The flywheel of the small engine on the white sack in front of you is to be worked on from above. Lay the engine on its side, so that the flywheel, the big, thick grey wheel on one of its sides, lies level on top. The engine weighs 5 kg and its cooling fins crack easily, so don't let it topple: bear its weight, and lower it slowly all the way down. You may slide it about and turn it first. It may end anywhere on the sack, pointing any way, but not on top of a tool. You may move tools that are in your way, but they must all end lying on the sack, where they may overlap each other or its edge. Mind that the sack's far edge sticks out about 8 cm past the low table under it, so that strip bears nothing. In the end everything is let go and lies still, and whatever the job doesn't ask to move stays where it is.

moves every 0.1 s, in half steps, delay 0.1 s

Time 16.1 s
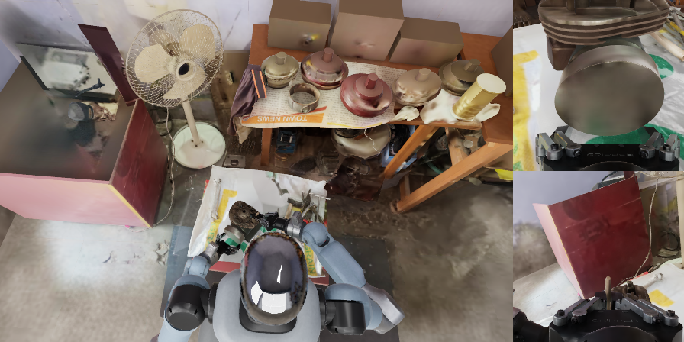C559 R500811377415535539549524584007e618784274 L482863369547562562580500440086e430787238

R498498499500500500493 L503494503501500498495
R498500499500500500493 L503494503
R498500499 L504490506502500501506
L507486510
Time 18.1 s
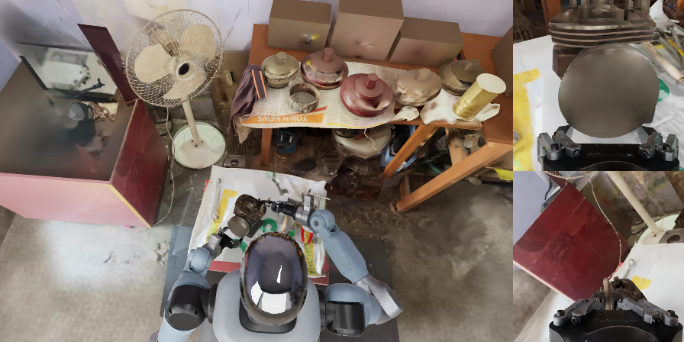C559 R514810397421540546559567544010e617784282 L486850374547564561580499440083e429788241

R537518545471520511491 L522452529505502498500
R534520541474518510491e505492524 L522456529
R522514525484510506491e517482521 L517468521
R517516521487508505491 L516474518
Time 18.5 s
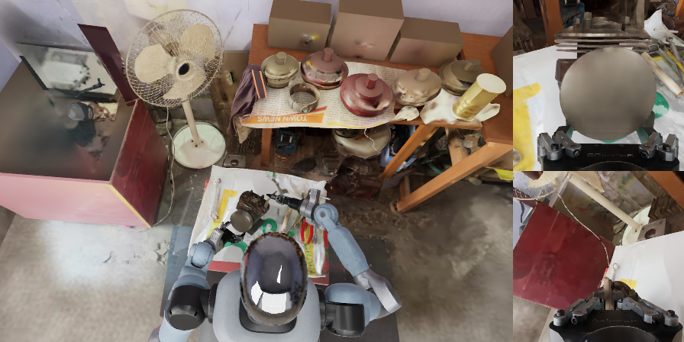C559 R520812405424543548559577525010e618783286 L489844378547563561580499440083e429790245

R514516517486510507491 L514476517
R516516518487510505491e516482518 L514476517
R509512510489506504491e528472521 L512482512
R506512507492502503491 L511484509
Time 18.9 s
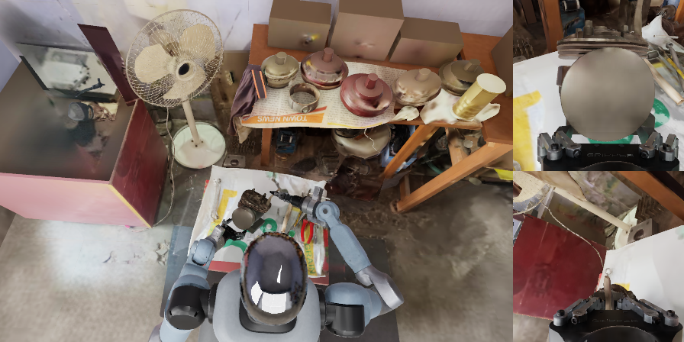C559 R523814409425544550557580515010e620781289 L490842380547563562580500440083e429791247

R504510506492504503491 L511486509
R504510506492504503491e521476516 L511486509
R503508503494502504491e528468521 L509488509
R501508503495500502491 L508488508
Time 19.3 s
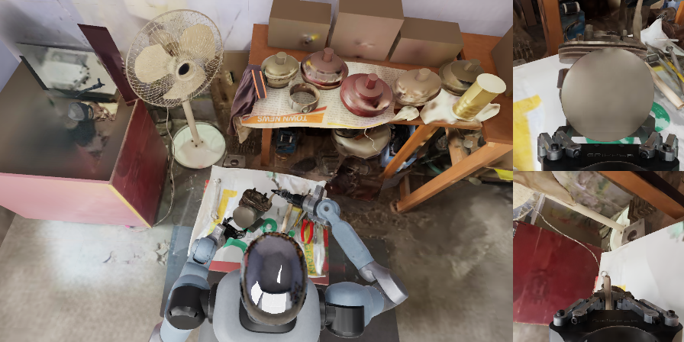C559 R525816411427545551557582509010e623777292 L491841382547563562580500440083e430792248

R501508503494502504491 L508490506
R500506500e518476514 L508490506
R497504497e519476513 L507492503e492498503
R492502492 L504494502e490496502
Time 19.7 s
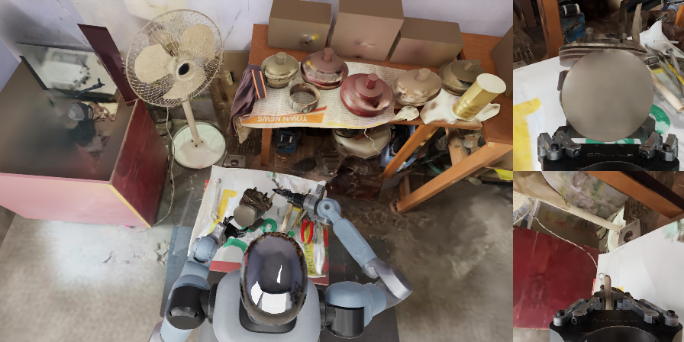C559 R526817413427546551556582506010e626774294 L492840382547562562580500440083e430792249

R492500492 L504496500
R492500492 L504496500
R492500492 L504496502
R494500493 L504496502
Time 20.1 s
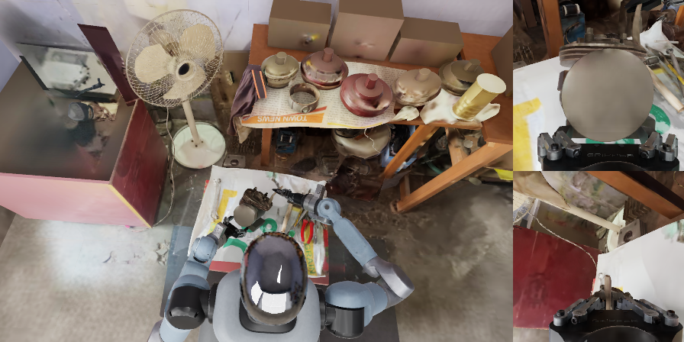C559 R526817413427546551556582506009e626773295 L492840382547563562580500440083e429792249

R494500493 L504496502
R494500493 L504496502
R494500493 L504496500
R494500493 L504496500
R494500493 L504496502
R494500493 L504496502
R494500493 L504496502
R501508503494504504491 L504496502501500498521
R509514510490508507491 L504496500501500498521
R517522521486512507491 L492486488500500500516
R523528528484514506490e504486521 L475488472499498502505
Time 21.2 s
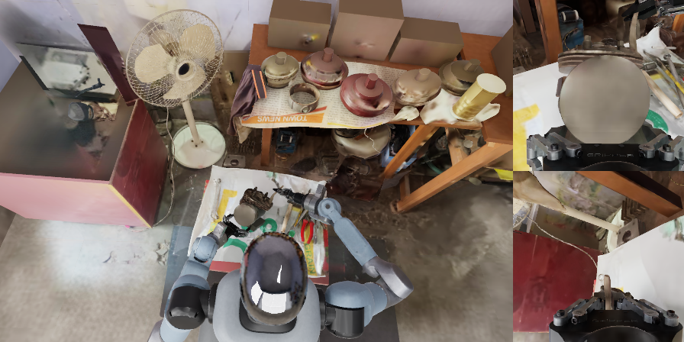C559 R527818414427545551553585501010e626773295 L493837383549561563579499439101e429791248

R526534531482516505490e506484527 L463474460
R526534529482516505490 L457466453
R519526521488512503490 L465474465
R515526520489510504491 L465472465
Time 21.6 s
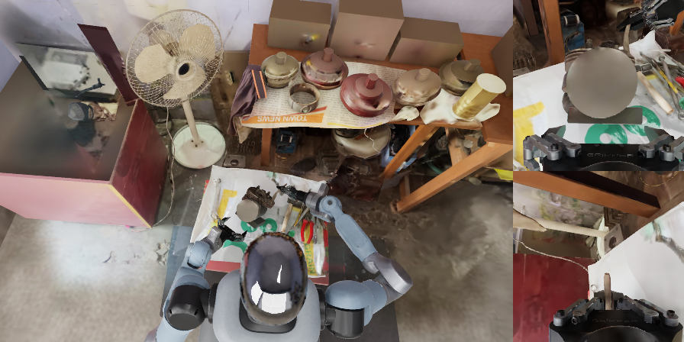C559 R533823420430548554549586486010e626772299 L488831376549560563580500439103e426787241

R516526524486512507491e494496519 L462466457
R511520520489510506491e498492519 L465472465
R509520519489510504491 L468472464e472462468
R508524521489510506491 L463464460e469454462
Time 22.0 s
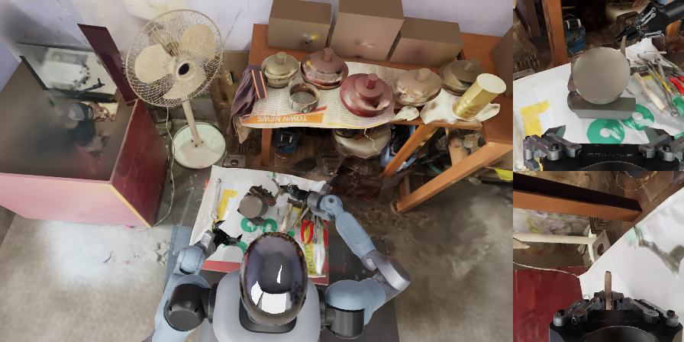C559 R537830424433550555544586474010e624772301 L483822368549560563579499439103e422780233

R505518518491508505491 L466472468
R504518517491508505491 L467472466
R505520519490512509491 L464464458
R501514518492510508491e494498515 L467472466
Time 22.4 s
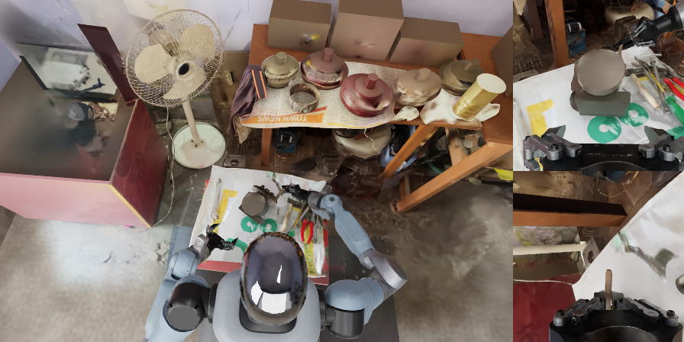C559 R541837427436553556538585463010e622774303 L477814361549560563580499439103e418772227

R501514518492508508491e493498516 L480492485e479472488
R499516522491510509491 L489504495e475482502
R500520524490512509491 L490508498
R498518523490512509491 L493508497
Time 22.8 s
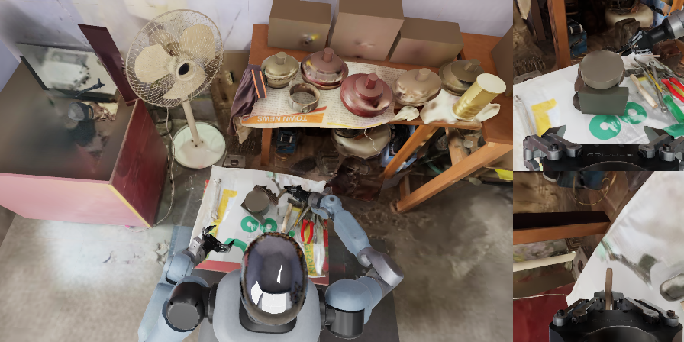C559 R543844429439555556533583455010e620775304 L475812359548560563580500439103e415768224

R495508522494510508491 L493508497
R493502521497508507491 L493508497e481488505
R489494519499506506491 L494506499e474486508
R488490517499504506491 L496506498
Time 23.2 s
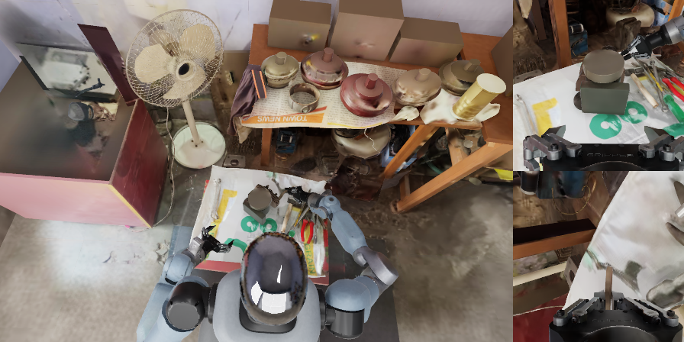C559 R545850431441557557527580447010e617777306 L475813359548561563580500440103e414767224

R488486517499504506491
R488486517499504506491
R488484517500504504491 Le474486510
R487484519502504505491 Le469482510
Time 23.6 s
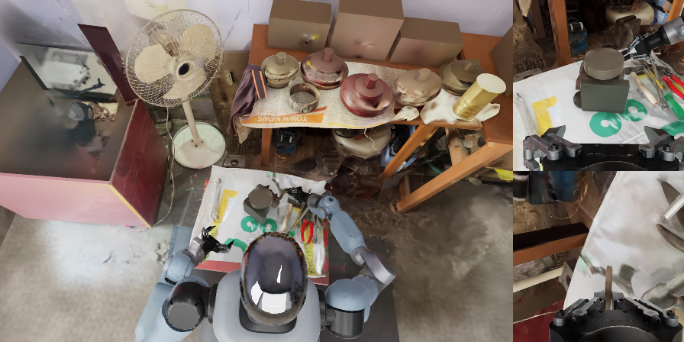C559 R546853431443559557524579444010e615778306 L475813359548561563580500440103e412765225

R487482519501502507491
R488486517501504507491
R493490516500504504491
R493494516500504504491e497496512 Le470482513
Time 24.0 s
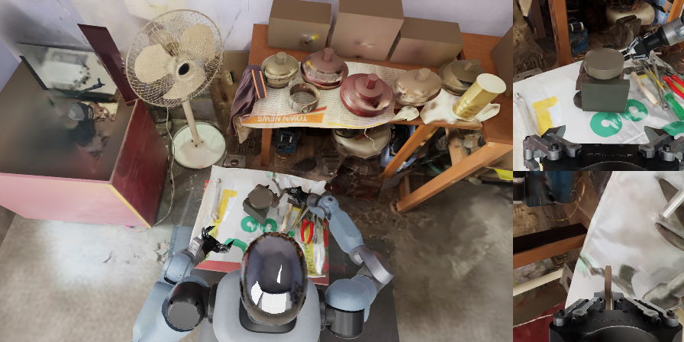C559 R545854433442558558521579442010e614778307 L475813359548561563580500440103e409763226

R498498514498504504491 Le465478515
R501502513498506504491
R501506512498506504491
R504508511497506501490
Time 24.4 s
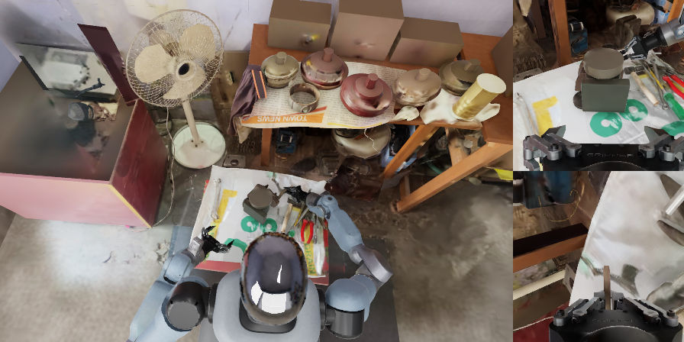C559 R544854434441556558518579441010e613778308 L475813359548561563580500440103e405761227

R505510509497506501490 Le469478517
R506514507497506501490 Le463474519
R509512504
R510512502
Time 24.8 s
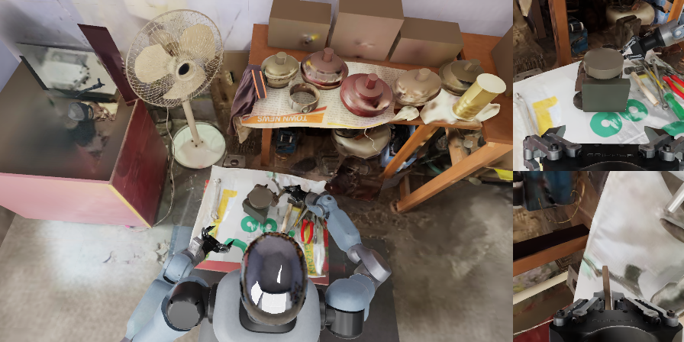C559 R543854435441556559515579441011e612779309 L475813359548561563580500440103e402759229

R511512500
R511512500
R511512500
R511512500
R511512500
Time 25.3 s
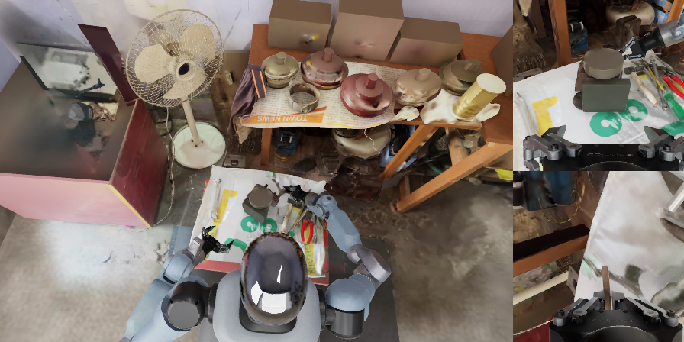C559 R543854435441556559515579441011e612779309 L475813359548561563580500440103e402758229

R511512500
R511512500
R511512500
R511512500
R511512500
R511512500
R504506500497502497521
R500500500497502497521
R515486485499502497517
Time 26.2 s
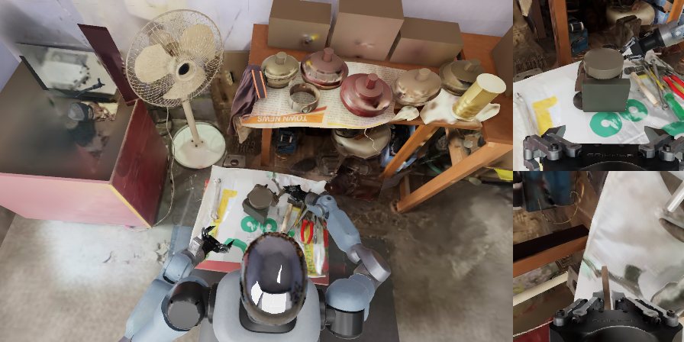C559 R543854435442556559515579440019e613779308 L475813359548561563580500440103e402758229

R535468474499502497505
R560446459
R562422453e560478433
R553404458e553478434
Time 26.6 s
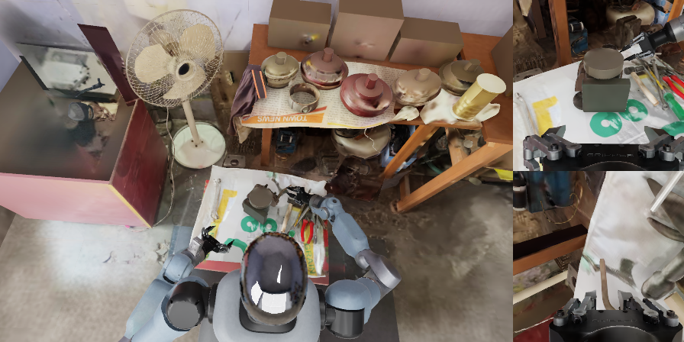C559 R549847428442557558515578439030e620776302 L475813359548561563580500440103e402758229

R541394466
R536386472
R536386472e536474457
R523434482e513492471
